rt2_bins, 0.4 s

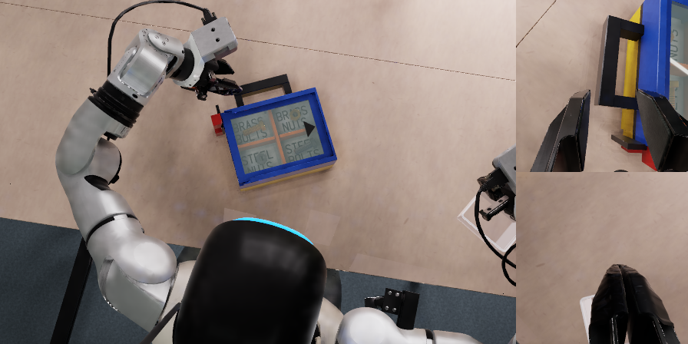R 288 -279 110, 35 46 -81, 79 -62 -1, 0. L 335 139 85, 25 -62 -75, -74 -61 26, 34. Camera 56 7 920, 17 6 -98, 30 -95 0

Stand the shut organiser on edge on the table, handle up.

0 128 128 128 128 128 129 255 131 119 126 155 124 115 149
